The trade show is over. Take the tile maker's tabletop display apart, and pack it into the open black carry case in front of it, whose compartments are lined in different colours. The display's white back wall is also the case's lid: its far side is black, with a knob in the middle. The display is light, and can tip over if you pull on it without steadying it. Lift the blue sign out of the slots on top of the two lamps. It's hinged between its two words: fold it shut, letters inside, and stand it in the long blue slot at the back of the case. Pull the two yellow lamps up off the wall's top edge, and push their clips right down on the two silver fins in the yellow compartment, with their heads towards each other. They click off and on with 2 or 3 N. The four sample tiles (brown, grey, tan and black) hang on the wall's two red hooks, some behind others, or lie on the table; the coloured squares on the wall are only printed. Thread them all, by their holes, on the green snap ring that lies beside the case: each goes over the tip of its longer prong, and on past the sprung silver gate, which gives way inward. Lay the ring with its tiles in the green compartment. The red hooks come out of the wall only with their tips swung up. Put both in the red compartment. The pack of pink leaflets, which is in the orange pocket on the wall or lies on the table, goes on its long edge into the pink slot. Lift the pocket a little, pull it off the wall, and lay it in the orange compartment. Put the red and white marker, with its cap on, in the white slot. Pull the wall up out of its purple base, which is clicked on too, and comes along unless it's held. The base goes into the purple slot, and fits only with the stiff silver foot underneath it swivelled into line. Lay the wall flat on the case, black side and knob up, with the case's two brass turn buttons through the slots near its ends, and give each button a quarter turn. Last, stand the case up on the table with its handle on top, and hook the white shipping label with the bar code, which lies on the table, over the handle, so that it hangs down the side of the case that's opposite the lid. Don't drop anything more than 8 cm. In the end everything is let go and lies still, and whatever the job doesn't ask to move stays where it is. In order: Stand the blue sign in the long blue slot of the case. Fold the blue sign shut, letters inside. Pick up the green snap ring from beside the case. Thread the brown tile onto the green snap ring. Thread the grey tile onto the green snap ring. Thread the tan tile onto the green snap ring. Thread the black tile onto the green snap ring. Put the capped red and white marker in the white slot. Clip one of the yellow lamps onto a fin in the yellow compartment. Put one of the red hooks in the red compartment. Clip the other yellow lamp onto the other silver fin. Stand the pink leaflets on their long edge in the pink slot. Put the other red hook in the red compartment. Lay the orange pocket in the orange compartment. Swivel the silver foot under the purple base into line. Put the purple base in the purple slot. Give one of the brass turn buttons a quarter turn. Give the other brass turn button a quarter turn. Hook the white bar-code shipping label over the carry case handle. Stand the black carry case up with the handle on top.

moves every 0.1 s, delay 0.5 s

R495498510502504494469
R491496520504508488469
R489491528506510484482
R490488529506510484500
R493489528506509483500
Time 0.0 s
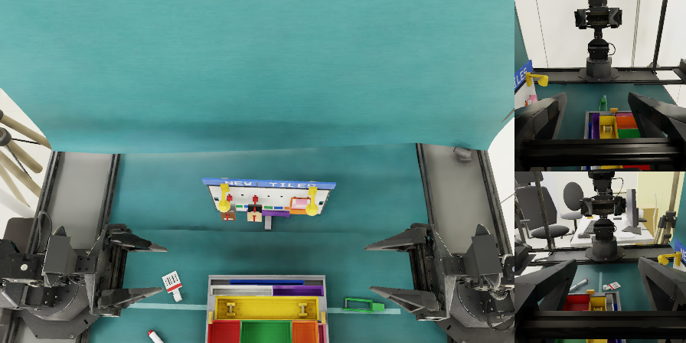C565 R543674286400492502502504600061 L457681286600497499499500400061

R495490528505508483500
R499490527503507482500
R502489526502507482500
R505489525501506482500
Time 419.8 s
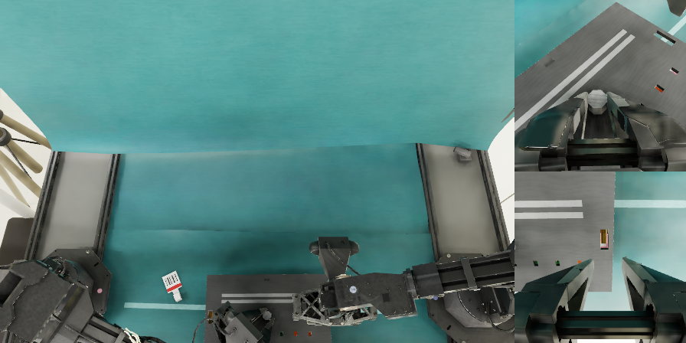C565 R532726274500600499600500500027 L503737275561552560569501428017

L499505500
L499504500
L499503501
L499502501
hold
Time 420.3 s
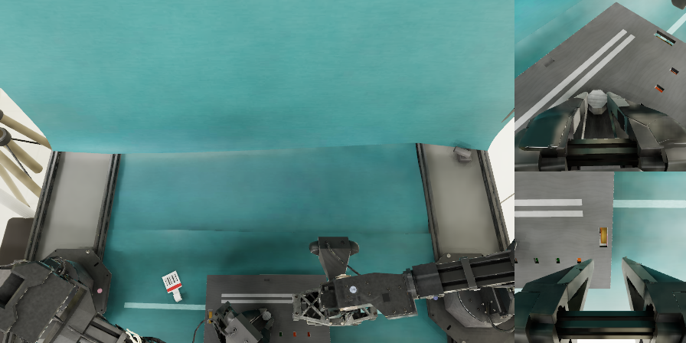C565 R532726274500600499600500500027 L503739275561552560569502428017

hold
L499504501
L500507501
L500507501
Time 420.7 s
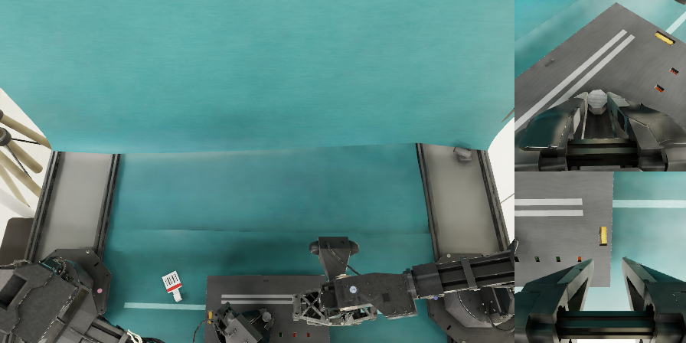C565 R532726274500600499600500500027 L502740275561552560569502428017

L500508501
L500507501
L500507501
L500504501
L500502501
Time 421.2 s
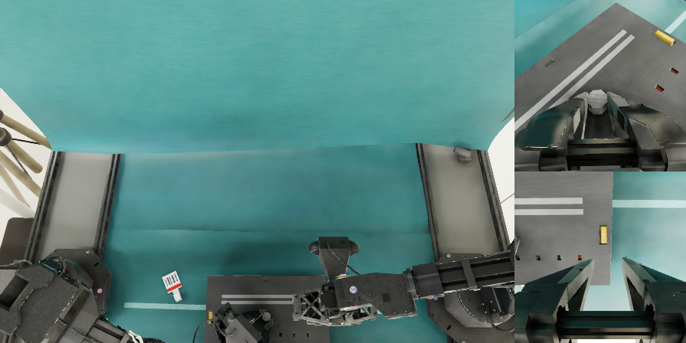C565 R532726274500600499600500500027 L502741275561552560569502428017

hold
hold
hold
hold
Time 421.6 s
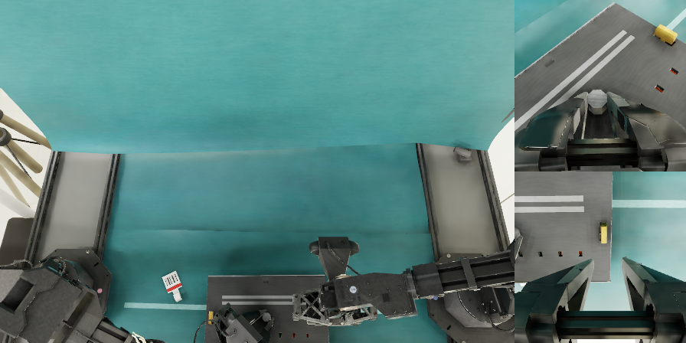C565 R532726274500600499600500500027 L503743275561552560569501428017

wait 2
R499515500 L500501500500499501520
R499530500 L500501500500499501520
R500543499501500499500 L500501501499499500516
R501533500
R502518500
R502509500
R502506500 L497486495
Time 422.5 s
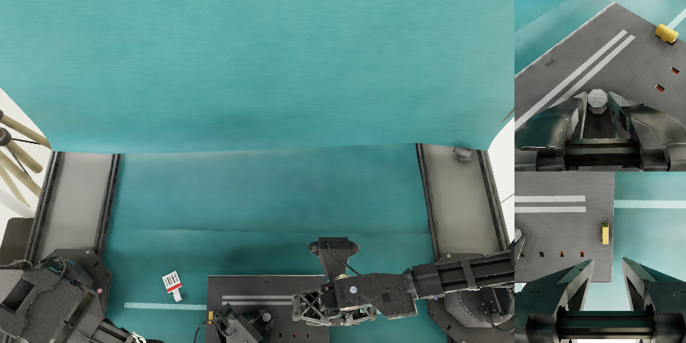C565 R531729274499600499600501500027 L502744275560552560569502428033

R503506500 L492474491
R503505500 L487468491497504505507
R502504500 L483468490495508509507
R501503500 L482477495493510512500
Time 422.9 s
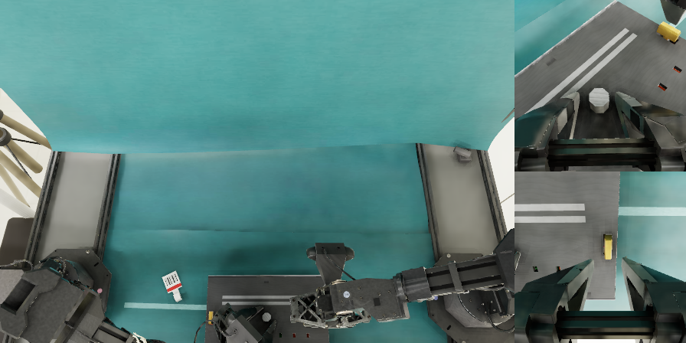C565 R531736274499600499600501500027 L502744275560552560569502428035

L482484499492510514500
L482488502492510515500
L482489504491510515500
L482491503491510514500
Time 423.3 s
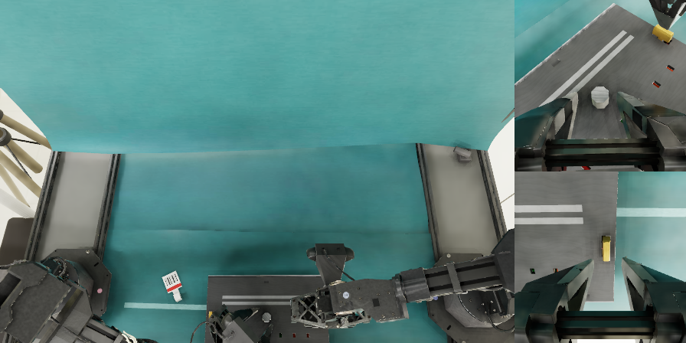C565 R531737274500600500600500500027 L499737272559558556566505425041

L483492502491510514500
L483494501491509515500
L482496501491509515500
L483497501491509515500
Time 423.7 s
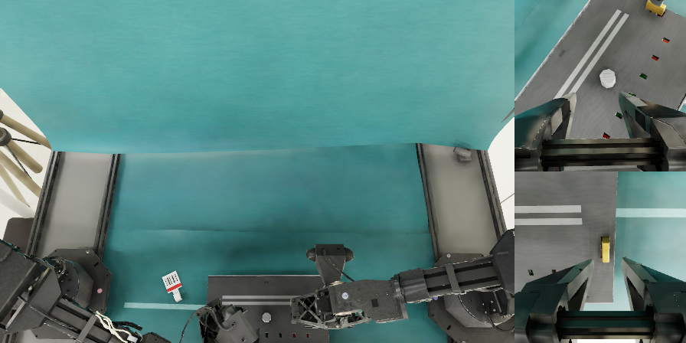C565 R531737274500600500600500500027 L492733271554573543552511415042

L484496501491509514500
L484497501491509514500
L485497500491509514500
L486498500491509514500
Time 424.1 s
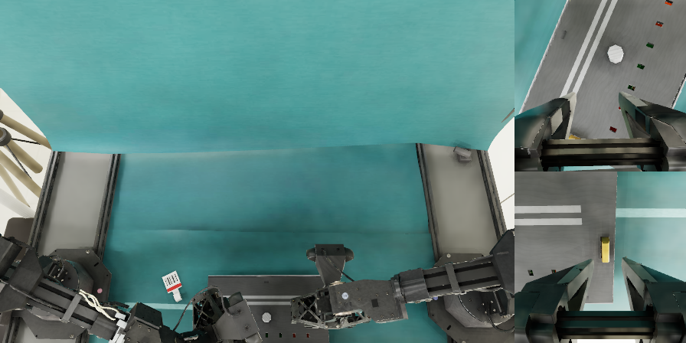C565 R531738274500600500600500500027 L486732272542586529537513408042

L486498498490509514500
L487499499490509514500
L488500499492508513500
L493501500494505509500
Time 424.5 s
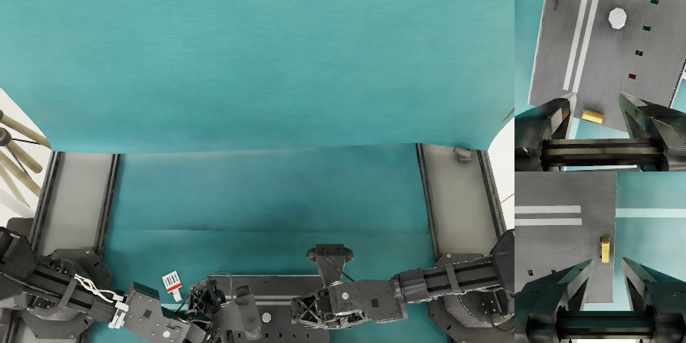C565 R531738274500600500600500500027 L479734273526595517521511403042

L496504499496503506500
L498506499497502503500
L499507499498502503500
L499508499498502503500
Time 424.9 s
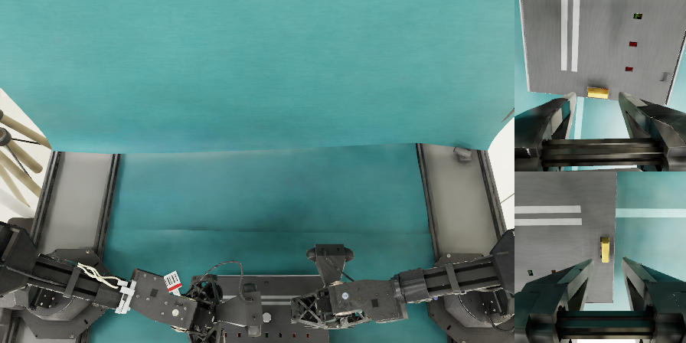C565 R531738274500600500600500500027 L473734273510599505507505400042

L498509500498502503500
L498508500498501503500
L498506500498500502500
L498504500
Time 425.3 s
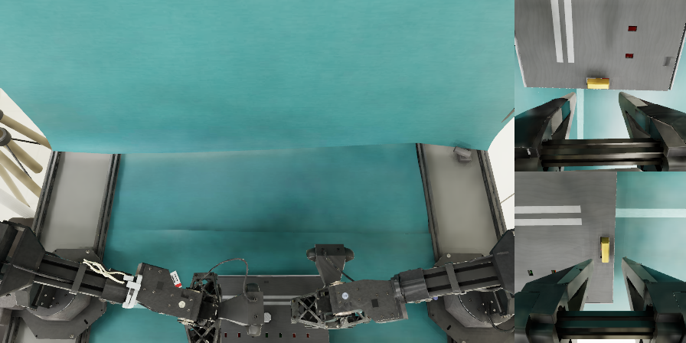C565 R531738274500600500600500500027 L471736273504600502502502400042

L499503501
L499502501
L499502501
L499502500
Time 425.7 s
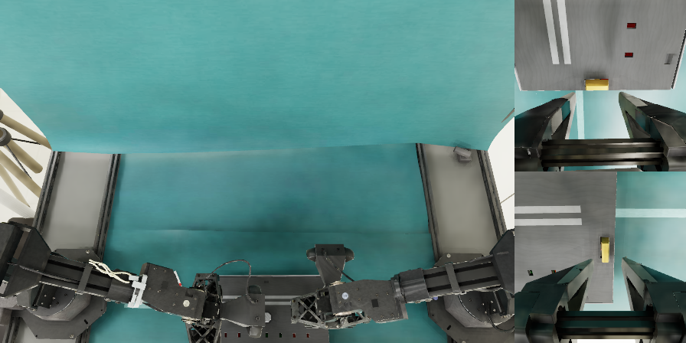C565 R531738274500600500600500500027 L470738273501600501500501400042

L500502500
hold
hold
hold
hold
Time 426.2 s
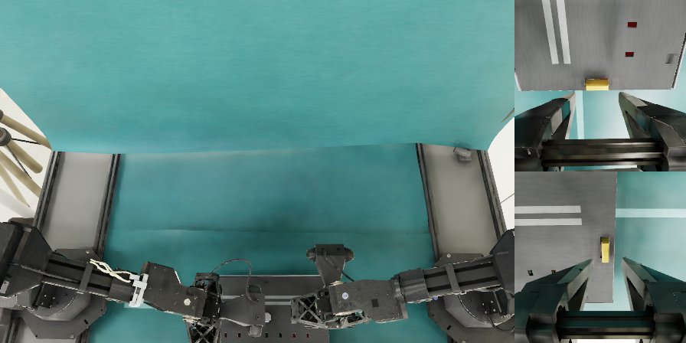C565 R531738274500600500600500500027 L470738273501600500500500400042

R499505500500500500495 L499506500
R500509500500500500495 L499510501
R500512501 L500511501
R500510501 L500510501
R500510501 L500509500
R500507500 L500507500
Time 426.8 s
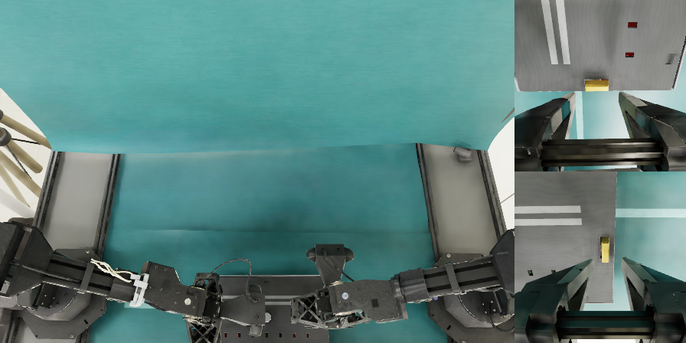C565 R531738274500600500600500500025 L470739273500600500500500400042

R500506500 L500506500
R500506500 L500505501
R500505501 L500503501
R499504500 L500502501
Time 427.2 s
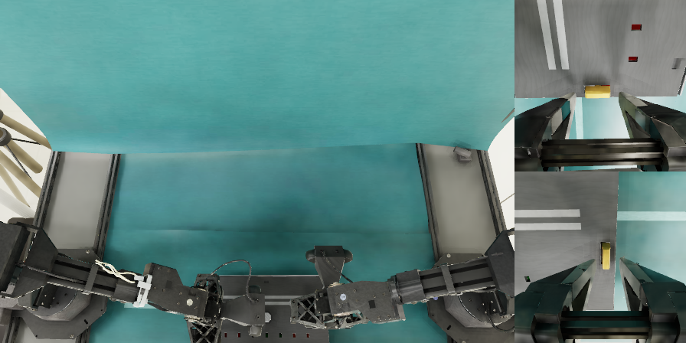C565 R531741274500600500600500500022 L470743273500600500500500400042

R500502500
R500501501
hold
hold
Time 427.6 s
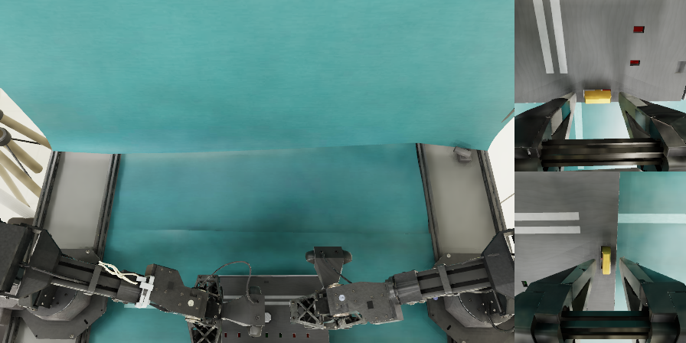C565 R531743274500600500600500500022 L470745273500600500500500400042

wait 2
R500501500500500500477 L500500499500500500473
R500501499500500500477 L500500500500500500473
R500500500500500500491 L500500499500500500484
R501500500500500500493 L500500500500500500491
R500500500500500500493 L500500500500500500490
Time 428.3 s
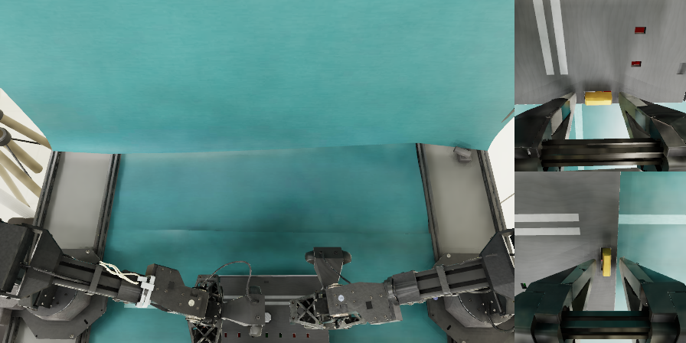C565 R531743274500600500600500500022 L470745273500600500500500400042

R500500500500500500493 L500500500500500500490
hold
hold
hold
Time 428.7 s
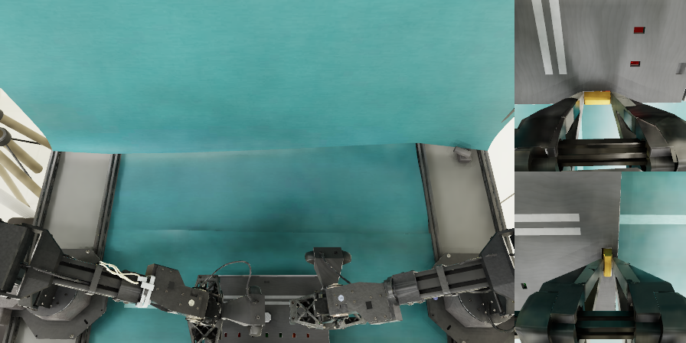C565 R531744274500600500600500500008 L470745273500600499501499400026

hold
R500500500500485500493 L499500500500515500490
R500500500501470500493 L500500499500530500490
R501501500501462500493 L500500500500538500490
R500500500501460500493 L499500499500540500490
R500500500501460500493 L499500500500540500490
R500500500501460500493 L499500500499541500490
R499500500501459500493 L499500500499541500490
R500500500501459500493 L499501500499540500490
R500500500501459500493 L500500501499540499490
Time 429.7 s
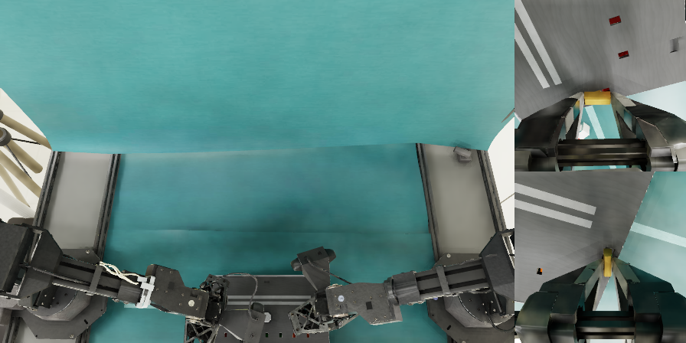C565 R531744274500600500591500542008 L470745273500600499459499409026

R500500500501459500493 L499500501499540499490
R500500501501459500493 L499500501499540500490
R500500501501459500493 L499500501500539500490
R500500501501475500493 L500500501500524499490
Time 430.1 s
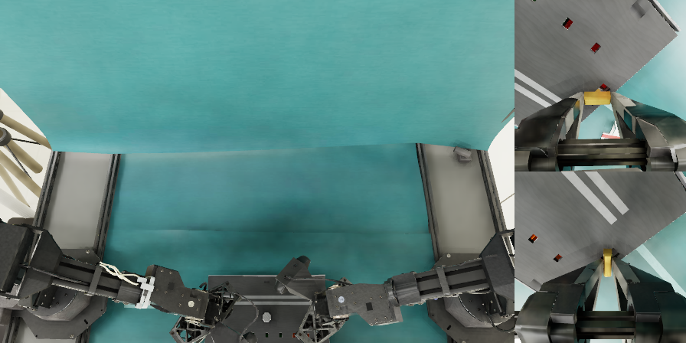C565 R531744274500600500557500582008 L469745273499600500418499443026

R500500500500490500493 L500500501500510499490
hold
hold
hold
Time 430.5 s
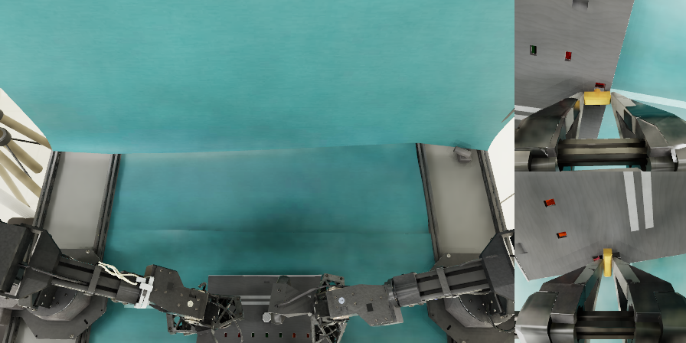C565 R531744273500600500507500600008 L469745273499600500400499493026

R500500500500499500516 L500500501500501500516
R500500500500499500516 L500500501500501500516
R500500500500500500512 L500500501500500500512
hold
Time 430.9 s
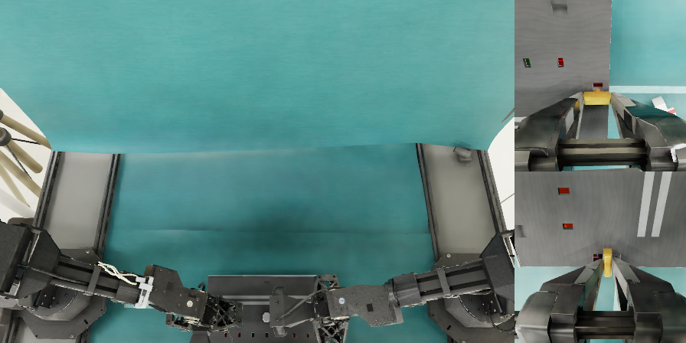C565 R531744273500600500499500600008 L469745274499600500400499500026

hold
hold
hold
hold
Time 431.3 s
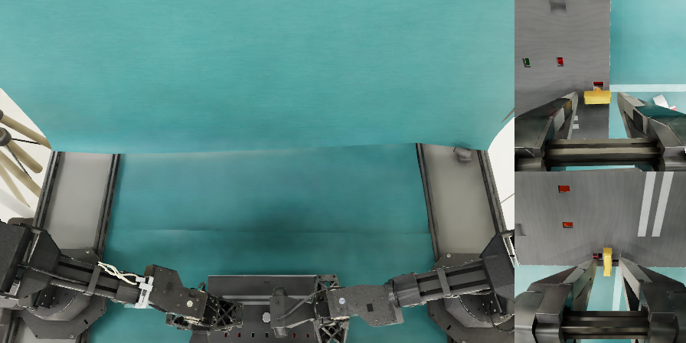C565 R531744274501600500498500600022 L469745274499600500400499502040

hold
R500487500 L499485499
R500473500 L499471500
R490468488502500503500 L494467504504495500493
R480469477503500507500 L490469507508491499493
R480477474503498507500 L490478507508492499500
R479483470503498507500 L488485505508493500500
R476487468504499508500 L484490507509491501500
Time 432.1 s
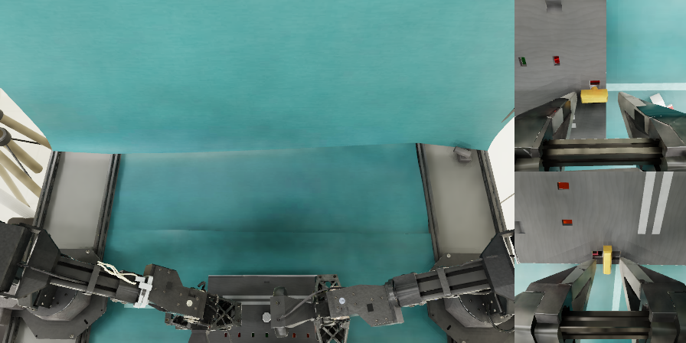C565 R533742274503600500498500600022 L468742274497600500400497501041

R476490467505499507500 L482493508510491501500
R475496464505498507500 L483497508510491501500
R474500465505498508500 L482503508510491501500
R475503466504498508500 L483505508510491501500
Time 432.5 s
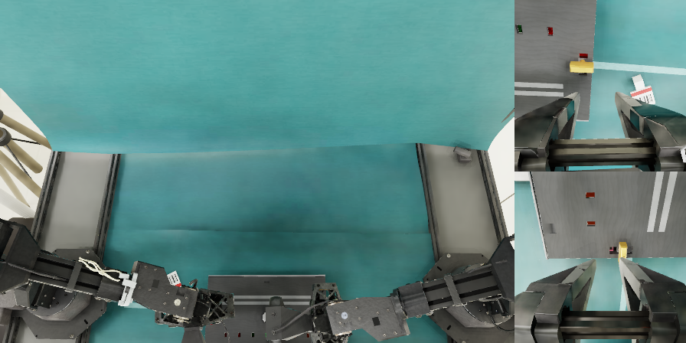C565 R527734267497600504499496600022 L464735277496600508401497489035

R475507466504498508500 L482510508510491502500
R475511466504499508500 L482515509510491502500
R476512468504499507500 L482517509510491502500
R478514471503498507500 L486522506508494502500
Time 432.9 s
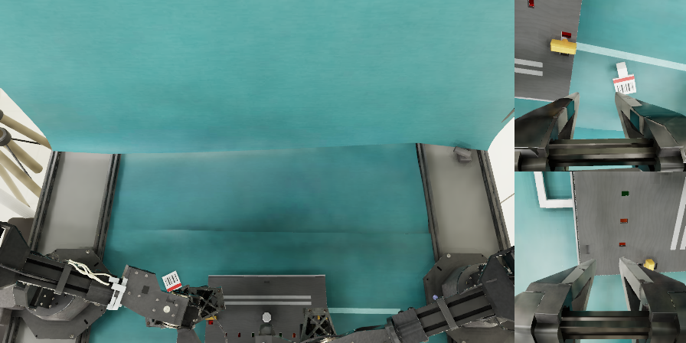C565 R520734255490599510500490599022 L458734280491598519403496474035

R479513476503499506500 L490523504506497501500
R482512480502499506500 L493523503505498501500
R484508483502499505500 L495519502504499501500
R488507490501499504500 L496512500
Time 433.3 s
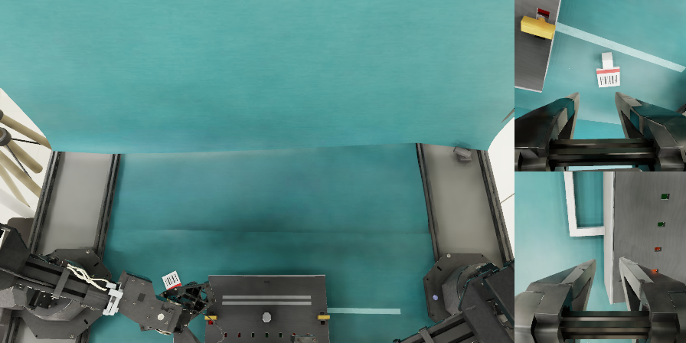C565 R513739245483597516500484599022 L451739284486595528408498461035

R490505495500499503500 L498505499
R492505497 L499502499
R492503499 L499502499
R492502499 L499502499
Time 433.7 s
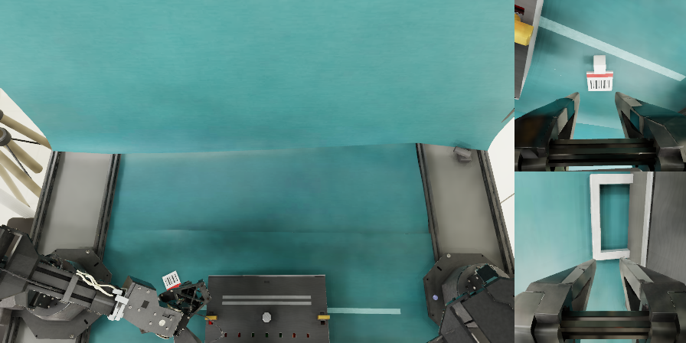C565 R508745239479596519501480598022 L448746285483593532410499456035

R492502499
R492502500
R492500500
R492497501
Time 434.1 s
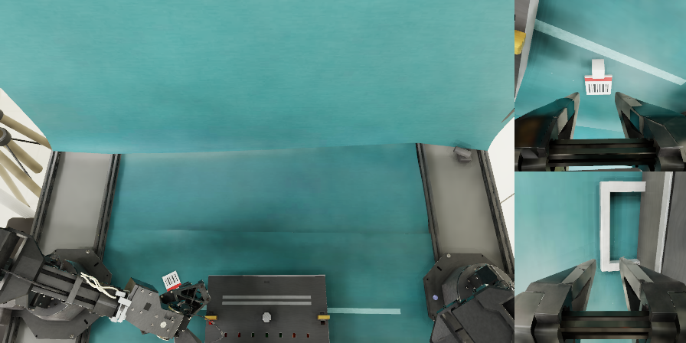C565 R507749238478596520500480598022 L448747285483593533410499456035

R493495501
R493494500
R494494501
R494494501
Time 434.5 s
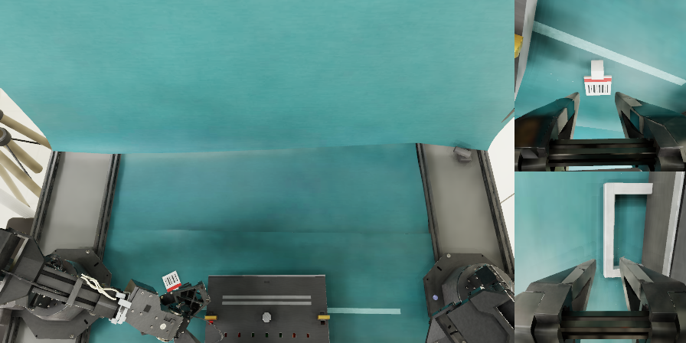C565 R506752237478596520499480598022 L448747285483593534410499457035

R495494501
R496495500
R498496499
R499497499
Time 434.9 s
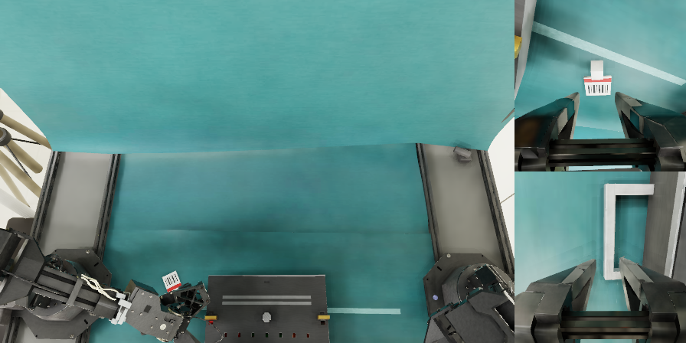C565 R506752237478596520499480598022 L448747285483593534410499457035

R499497499
R500498499
R500498499
R500498499
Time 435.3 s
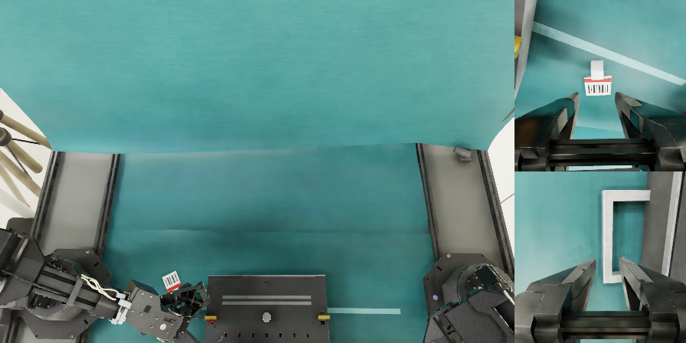C565 R505752238477595519500480598022 L448747285483593534410499457035

R500498499
R500498500
R500498499
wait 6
R498506502 L500509500500499500494
R496512503 L501518500500499500494
R496518504 L500524500500499500500
R496523507 L499525500
R498523508 L499518501
R500519507 L499512500
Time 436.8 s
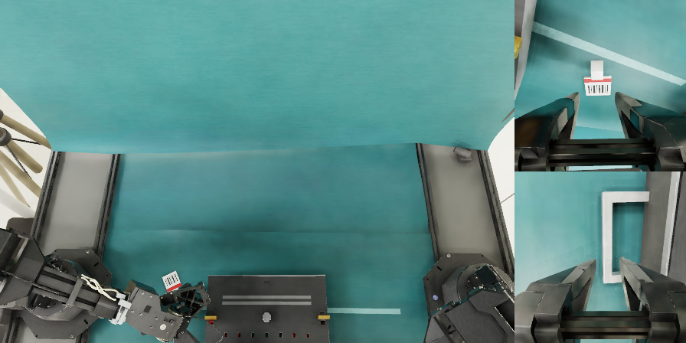C565 R504751238476595519500481598022 L448748285483593534410499457032

R501516506 L499506500
R502513504 L499503501
R502512505
R503512505 L498501501
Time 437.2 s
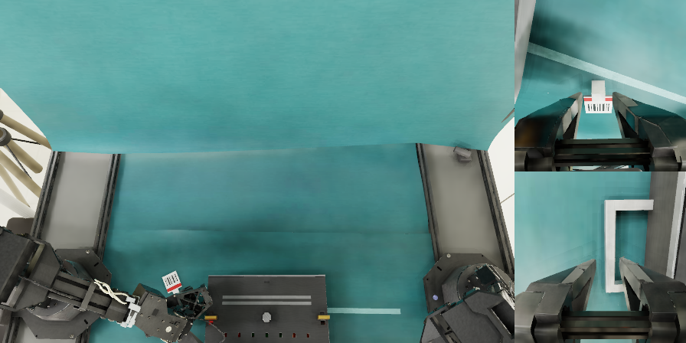C565 R502754238474595518500482598022 L448756284483593533410500456029

R502511505
R503511505
R502508503
R502505503
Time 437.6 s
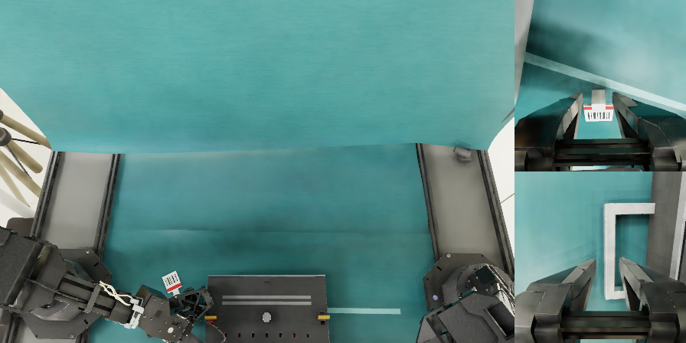C565 R502755238474595518500482598022 L448757284483593533410500456029

R501504502 L500500501500499500477
R501502500 L500500501500499500477
R501501500 L500500501500499500489
L500500500500500499494
L500500500500500499494
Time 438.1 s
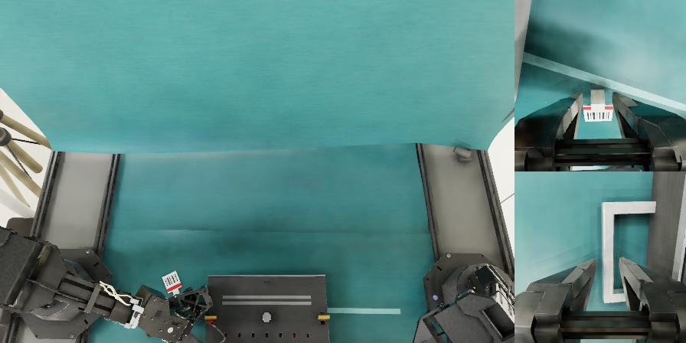C565 R502758239476595519500481598022 L448757284483593533410499456029

L500500500500500500494
R501501500500500500477
R501501500500499500477
R501501500500499500490
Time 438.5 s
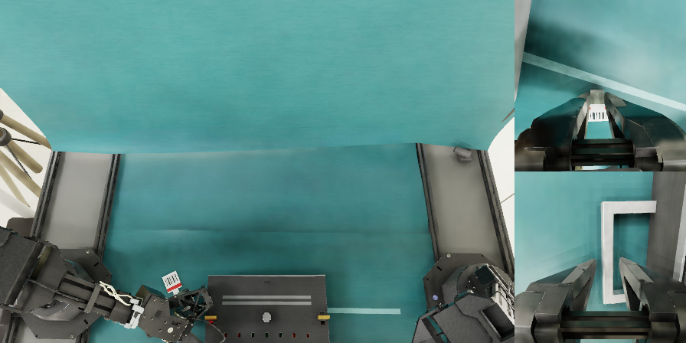C565 R502758239476595519500481598022 L448757285483593533410500456013

R500500500500499500490
R500500500500500500490
hold
hold
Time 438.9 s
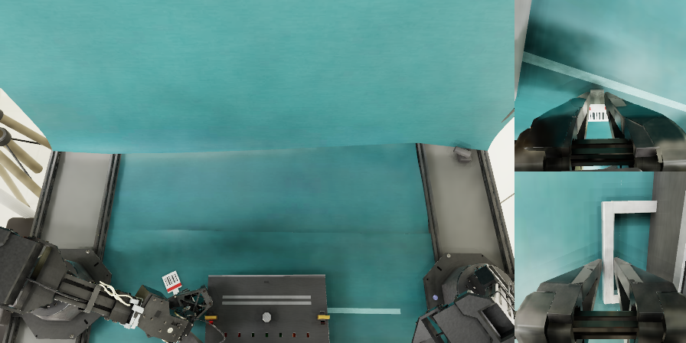C565 R502758239476595519500481598011 L448757285483593534410500455013

L500486500
L501471500
L498460502493499500490
L498456502487498499490
L500468503489497498490
L498471505487496498490
L495468504482497499490
L492463507478496499490
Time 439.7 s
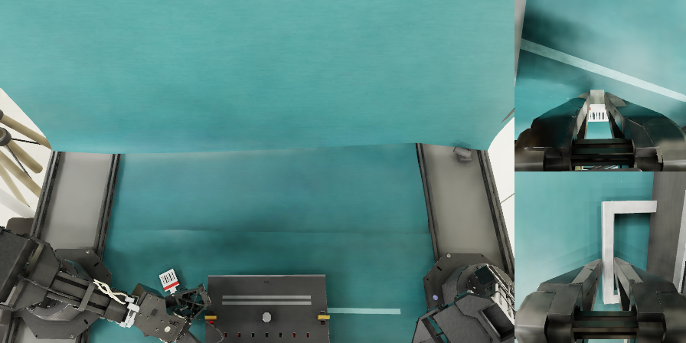C565 R502758239476595519500481598011 L446751285482593532410497457013

L491462508478495499490
L491462506477495499490
L492461506477496499490
L492461506477496499490
